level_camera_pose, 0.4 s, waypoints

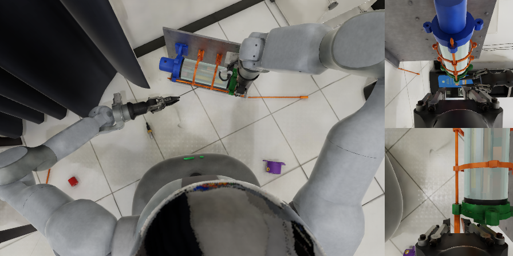R 174 933 314, -2 100 -7, 22 7 97, 21. L -62 949 293, 96 8 28, 8 -100 2, 31. Camera 1268, 0 98 18, 100 0 0
R543733329498600493522507597021 L484737323596508528508400502031

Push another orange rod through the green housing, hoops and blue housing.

R545734329499600493523507597025 L484737323596508528508400502030
